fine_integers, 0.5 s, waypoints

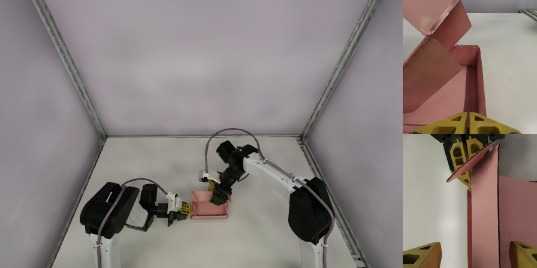R 306 -5 132, -24 56 -79, 96 0 -29, 48. L 282 75 52, 3 -99 -17, -100 -3 1, 0. Camera -73 42 861, 70 -2 -71, -1 -100 1
30647,-530,13177,-18544,-16890,-2863,4787,28244,7523,5231,13569,-13142,11372,0

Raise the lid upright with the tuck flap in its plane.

30394,-513,13131,-18560,-16920,-2887,3579,28453,7636,4830,13902,-12996,11247,0
